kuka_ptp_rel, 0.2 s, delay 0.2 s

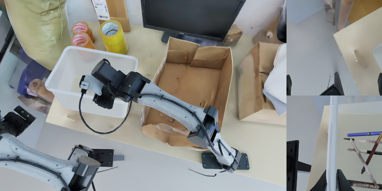R joints 62 130 136 -53 -21 -10, 217 235 235, -2 73 -68, 99 -10 -14, 10. L joints 67 59 85 -86 7 12, 96 484 292, 31 41 -86, 80 -60 0, 98. Camera 2 -4 852, 35 8 -93, 2 -100 -7

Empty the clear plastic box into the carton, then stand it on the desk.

R: PTP_REL {A1 -0.64, A2 -0.03, A3 -0.58, A4 -0.28, A5 -1.59, A6 1.40}
R: GRIP(0.0)
